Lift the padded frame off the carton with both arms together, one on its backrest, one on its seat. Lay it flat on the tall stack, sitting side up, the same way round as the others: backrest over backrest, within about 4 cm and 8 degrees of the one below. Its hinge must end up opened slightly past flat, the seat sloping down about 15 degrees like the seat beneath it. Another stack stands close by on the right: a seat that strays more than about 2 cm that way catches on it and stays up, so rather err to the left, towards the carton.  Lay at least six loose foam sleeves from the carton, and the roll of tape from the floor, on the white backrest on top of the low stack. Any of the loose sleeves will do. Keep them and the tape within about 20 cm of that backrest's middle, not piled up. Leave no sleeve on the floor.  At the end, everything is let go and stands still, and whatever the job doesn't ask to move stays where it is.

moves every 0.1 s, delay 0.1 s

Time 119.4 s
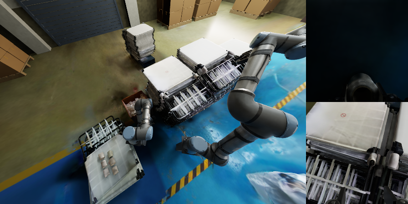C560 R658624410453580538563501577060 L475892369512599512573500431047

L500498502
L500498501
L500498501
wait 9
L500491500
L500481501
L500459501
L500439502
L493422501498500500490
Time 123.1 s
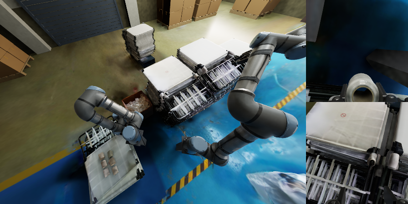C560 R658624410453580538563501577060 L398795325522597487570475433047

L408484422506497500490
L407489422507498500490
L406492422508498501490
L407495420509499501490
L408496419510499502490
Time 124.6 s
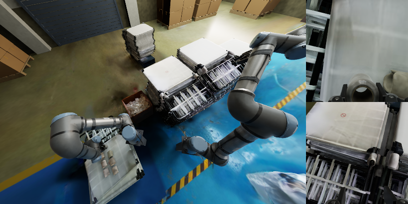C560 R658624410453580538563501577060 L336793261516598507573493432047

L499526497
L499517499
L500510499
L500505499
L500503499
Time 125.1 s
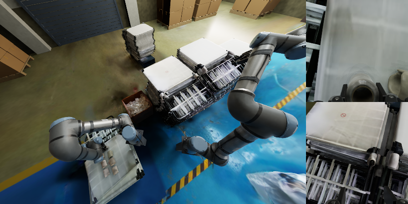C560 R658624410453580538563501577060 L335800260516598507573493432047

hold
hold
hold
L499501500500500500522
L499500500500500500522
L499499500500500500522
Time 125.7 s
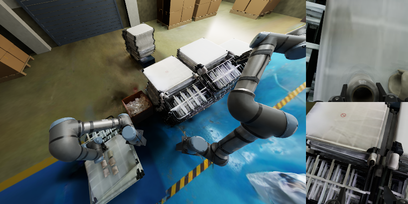C560 R658624410453580538563501577060 L335801260516598507573493432047

L499499500500500500522
L498487500500500500517
L496475499
L493450497
L492430497
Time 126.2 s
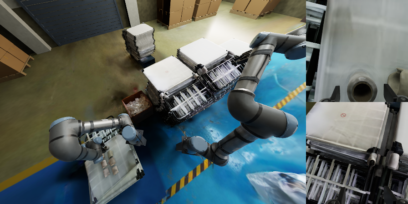C560 R658624410453580538563501577060 L335799259516598507573493432069

L493418497
L494412498
L496421499
L498431500
L499452501
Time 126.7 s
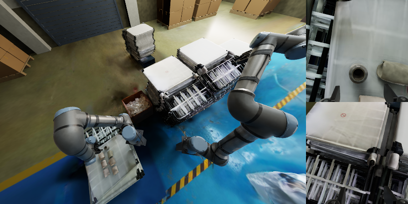C560 R658624410453580538563501577060 L332776258516598507573493432069

L500469501
L500483501
L500491501
L500495501
L500497501
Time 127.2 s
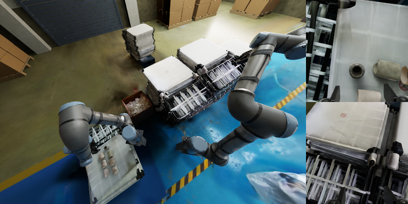C560 R658624410453580538563501577060 L332767258516598507573493432069

L500498501
hold
hold
hold
hold
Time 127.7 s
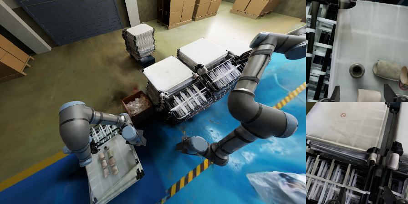C560 R658624410453580538563501577060 L332766258516598507573493432069

hold
hold
hold
hold
hold
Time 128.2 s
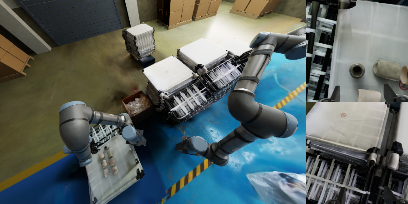C560 R658624410453580538563501577060 L332766258516598507573493432069

hold
hold
hold
hold
hold
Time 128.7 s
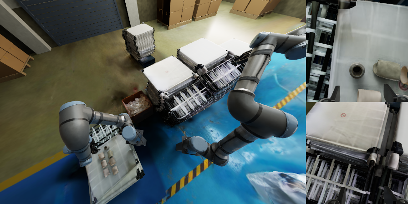C560 R658624410453580538563501577060 L332766258516598507573493432069

done
